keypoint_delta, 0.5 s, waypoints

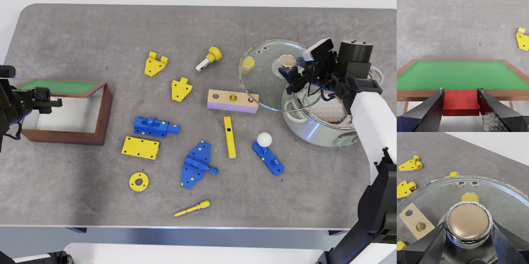R 237 695 500, -53 55 65, 79 3 62, 45. L -370 672 403, 5 68 73, 100 -1 -5, 34. Camera 882, 1 91 41, 100 -1 0

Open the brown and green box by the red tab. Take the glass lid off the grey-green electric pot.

R443484513514493512438490460 L502477533495491508504490508
